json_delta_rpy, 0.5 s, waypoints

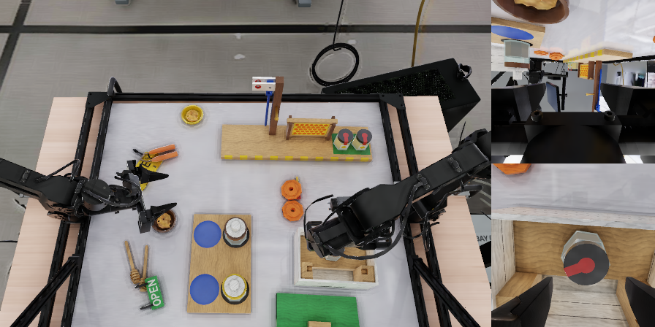R -112 -220 130, 0 0 -100, 3 -100 0, 52. L 30 199 103, 31 -90 -31, 94 34 -6, 80. Camera -314 8 1000, 43 -1 -90, 0 -100 1

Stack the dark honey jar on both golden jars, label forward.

{"right": {"position": {"x": 0.5, "y": -0.1, "z": -38.8}, "rotation": {"roll": 0.0, "pitch": -0.5, "yaw": 0.6}}}
